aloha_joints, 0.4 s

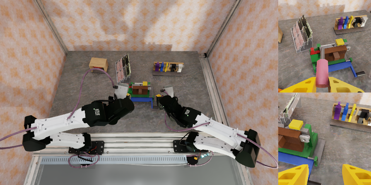R joints 54 53 38 -23 38 23, 242 -138 202, 86 15 -49, 19 -98 3, 41. L joints -71 64 65 -47 -49 -39, 198 70 293, 85 -23 -48, -25 -97 2, 14. Camera -164 10 953, 49 -1 -87, -1 -100 1
[-1.232, 1.120, 1.139, -0.815, -0.863, -0.685, 0.15, 0.949, 0.926, 0.661, -0.393, 0.658, 0.407, 0.44]

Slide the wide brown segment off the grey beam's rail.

[-0.757, 0.855, 0.970, -0.623, -0.270, -0.180, 0.11, 1.209, 1.452, 0.869, -0.254, 1.081, 0.832, 0.43]
